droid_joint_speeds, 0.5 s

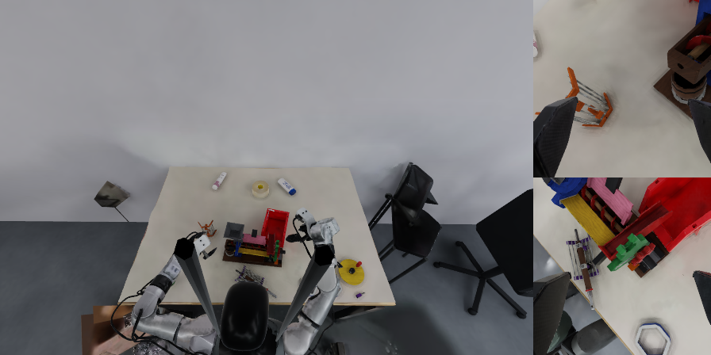R joints -123 -56 87 52 49 63 91, 348 -142 263, 17 60 -78, 68 -64 -35, 82. L joints -69 98 -69 -4 -63 6 -20, 352 222 150, 73 -39 -57, -65 -66 -38, 81. Camera -49 -47 1061, 65 3 -76, 6 -100 1

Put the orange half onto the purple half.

[0.00, 0.00, 0.00, 0.00, 0.00, 0.00, 0.00, 0.00, 0.25, -0.29, -0.02, 0.24, -0.32, -0.41, 0.59, 0.01]
